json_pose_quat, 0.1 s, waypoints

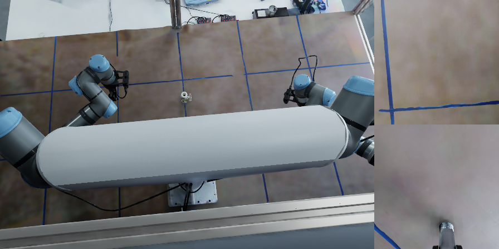R 294 -683 50, -23 -38 -89, 86 -51 0, 24. L 466 354 190, 1 0 -100, -100 8 -1, 75. Camera -161 26 1499, 30 -2 -95, -10 -99 -1
{"right": {"position": [0.294, -0.683, 0.050], "rotation": [0.113, 0.846, 0.481, -0.200], "gripper": 0.024}, "left": {"position": [0.466, 0.354, 0.190], "rotation": [0.003, -0.678, 0.735, -0.001], "gripper": 0.075}}

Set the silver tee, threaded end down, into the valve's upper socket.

{"right": {"position": [0.299, -0.664, 0.077], "gripper": 0.000}, "left": {"position": [0.465, 0.354, 0.190]}}
